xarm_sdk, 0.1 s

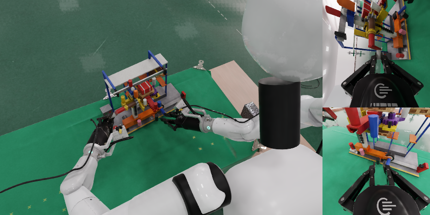R 515 37 86, 73 44 -52, 51 -86 0, 28. L 560 271 183, 78 -48 -41, -49 -6 -87, 16. Camera -133 351 1196, 52 -24 -82, -42 -91 0
right.set_servo_cartesian([514.8, 36.5, 85.6, -179.8, -58.7, 30.6])
right.set_gripper_position(239)
left.set_servo_cartesian([560.0, 271.2, 182.7, -115.3, -16.4, -114.1])
left.set_gripper_position(134)

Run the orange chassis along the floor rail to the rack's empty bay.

right.set_servo_cartesian([523.3, 41.3, 80.0, -180.0, -57.9, 30.2])
right.set_gripper_position(244)
left.set_servo_cartesian([560.1, 271.2, 182.7, -115.3, -16.4, -114.2])
left.set_gripper_position(0)
